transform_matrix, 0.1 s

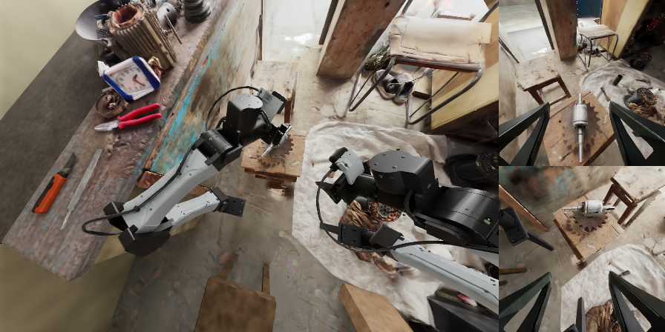R 165 -64 230, 34 53 -77, 84 -54 0, 81. L 306 126 284, 74 -46 -48, -52 -85 1, 85. Camera 19 104 683, 26 17 -95, 23 -97 -11
right matrix: 0.413 0.843 0.345 0.165 0.652 -0.538 0.534 -0.064 0.636 0.004 -0.772 0.230; gripper: 0.081
left matrix: 0.416 -0.523 0.744 0.306 -0.249 -0.852 -0.460 0.126 0.875 0.006 -0.484 0.284; gripper: 0.085

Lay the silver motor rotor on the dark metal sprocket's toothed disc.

right matrix: 0.412 0.843 0.345 0.165 0.652 -0.538 0.535 -0.064 0.637 0.004 -0.771 0.230; gripper: 0.080
left matrix: 0.537 -0.517 0.667 0.284 -0.319 -0.856 -0.407 0.140 0.781 0.006 -0.624 0.259; gripper: 0.086
